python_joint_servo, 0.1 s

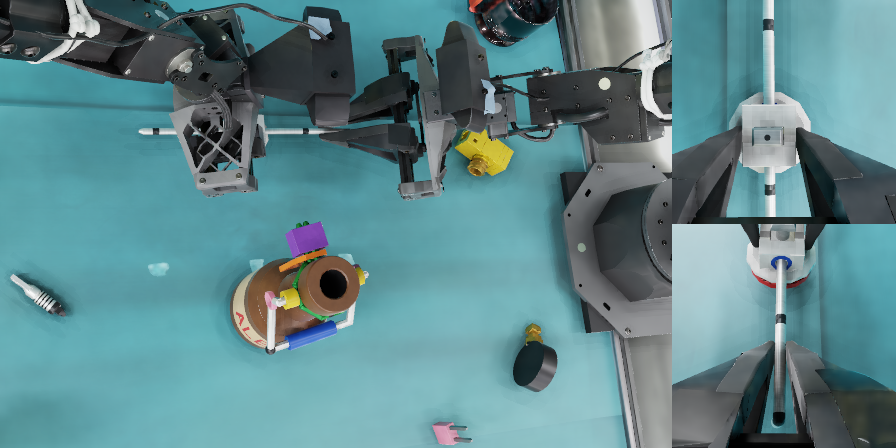R joints -33 10 54 -45 -37 18, 120 -83 43, 0 85 -53, 100 3 5, 5. L joints 19 15 22 -22 21 35, 118 4 45, 2 -52 -86, -100 -1 -1, 28. Camera -114 199 696, 19 -38 -90, -9 -92 37
right.servo_j([-0.568, 0.178, 0.946, -0.790, -0.649, 0.310])
right.gripper.move(0.005)
left.servo_j([0.324, 0.270, 0.390, -0.388, 0.370, 0.619])
left.gripper.move(0.028)

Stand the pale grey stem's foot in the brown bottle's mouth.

right.servo_j([-0.565, 0.181, 0.938, -0.788, -0.644, 0.313])
right.gripper.move(0.000)
left.gripper.move(0.000)
